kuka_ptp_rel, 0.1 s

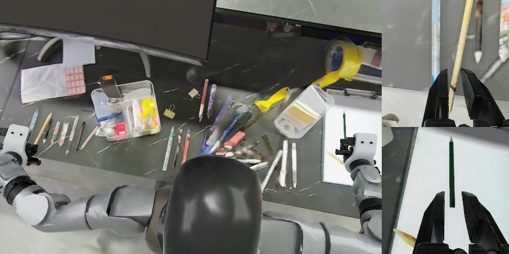R joints -12 -90 52 20 85 -11 12, 268 -404 21, 75 -8 -66, 8 -98 20, 19. L joints 24 71 29 53 -25 7 -55, 85 525 14, 43 21 -88, 1 -97 -23, 15. Camera 64 39 748, 22 4 -98, 18 -98 0

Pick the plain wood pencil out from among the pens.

R: GRIP(19.9)
L: PTP_REL {A1 0.08, A2 0.03, A3 0.03, A4 -0.08, A5 -0.03, A6 0.04, A7 0.02}
L: GRIP(14.0)
